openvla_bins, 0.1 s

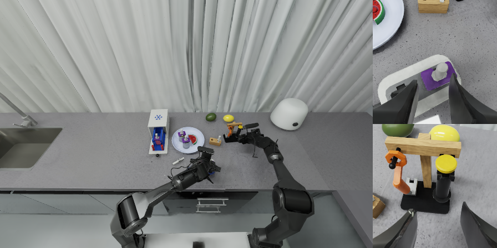R 347 72 877, -13 -11 99, 98 -18 11, 42. L 108 200 748, 27 11 96, 93 24 -29, 31. Camera 822, -2 -68 -73

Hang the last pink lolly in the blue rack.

129 128 131 128 128 128 108 129 128 128 129 128 127 78
